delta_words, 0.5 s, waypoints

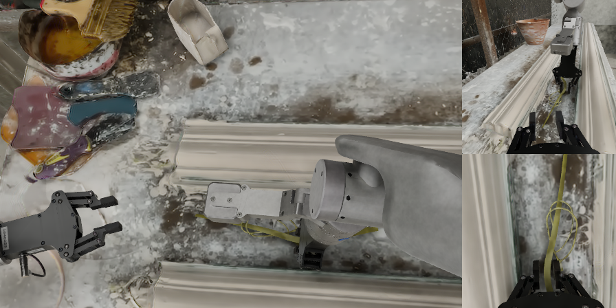R -74 848 182, -31 95 4, 11 0 99, 18. L -313 744 203, 97 11 24, 24 0 -97, 28. Camera 866, -19 92 34, 98 20 0

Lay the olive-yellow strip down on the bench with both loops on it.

R left 7 up 58 tipnear 1 tipright 7 open 1 L right 0 open 1
